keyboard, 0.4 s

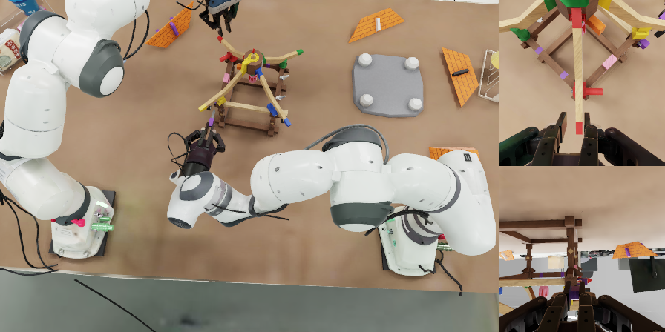R -108 1068 534, 18 27 95, -98 0 18, 14. L -66 969 837, 14 97 -21, -83 0 -56, 27. Camera 1205, 2 94 35, 100 -2 0

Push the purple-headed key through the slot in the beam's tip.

R> f1 w8 x14
